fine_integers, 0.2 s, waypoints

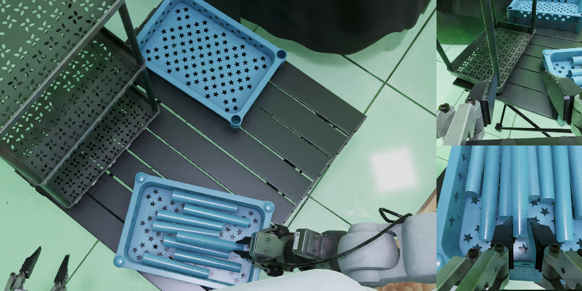R 188 -31 57, 23 61 -76, 93 -36 0, 17. L 224 290 191, 79 -37 -50, -42 -91 0, 45. Camera 102 25 1334, 22 -4 -97, -19 -98 0
18847,-3145,5673,-21637,-14890,-7980,1693,22434,28975,19083,24866,-5475,14362,4531

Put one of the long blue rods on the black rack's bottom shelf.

18970,-2980,8441,-21599,-14871,-8050,0,22446,29001,19060,24866,-5480,14363,4502
